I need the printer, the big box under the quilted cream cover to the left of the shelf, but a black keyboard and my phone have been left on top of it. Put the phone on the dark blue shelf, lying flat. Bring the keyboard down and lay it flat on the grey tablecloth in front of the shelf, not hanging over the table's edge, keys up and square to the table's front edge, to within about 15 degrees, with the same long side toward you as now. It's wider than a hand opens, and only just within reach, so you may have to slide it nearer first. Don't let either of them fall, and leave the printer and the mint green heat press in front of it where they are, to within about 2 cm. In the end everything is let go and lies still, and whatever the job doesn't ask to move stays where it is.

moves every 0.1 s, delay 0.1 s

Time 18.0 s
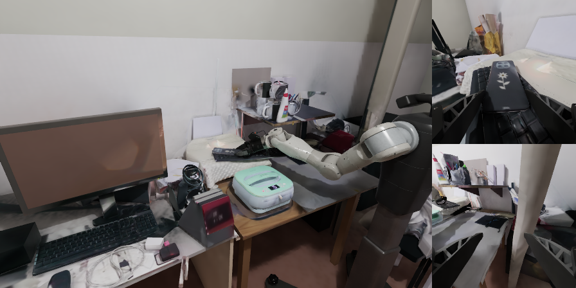C524 R775622555435526571574499567083e783637446 L530643548411541519521500598076e645632486

L502492497
L505484494
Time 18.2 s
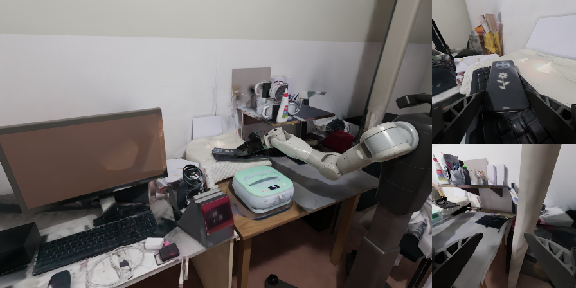C524 R775622555435526571574499567083e783637446 L531642548411542520522500598076e645632486

L512478491501506501490
L518477489501512502490
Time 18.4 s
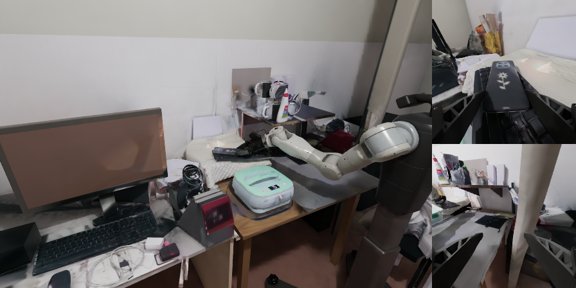C524 R775622555435526571574499567083e783637446 L533639547413543523526500597076e647634484

L525481486502520503490
L531483486503527504490
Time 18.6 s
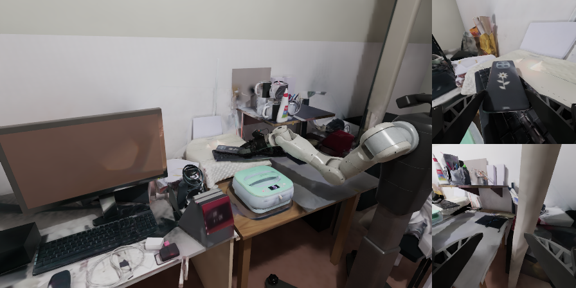C524 R775622555435526571574499567083e783637446 L538637545417542537540499592076e647640476

L535485482502530504490
L537485482502532504490
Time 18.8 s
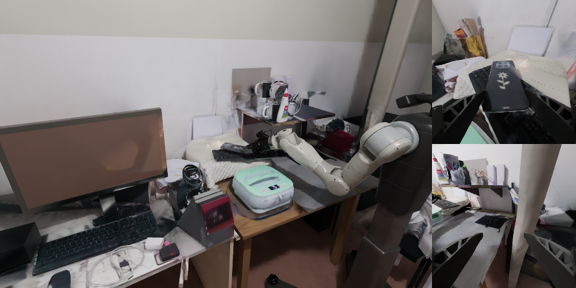C524 R775622555435526571574499567083e783637446 L546635542427540555559498580076e645646463

L541486484502532504490
L543489484502531504490
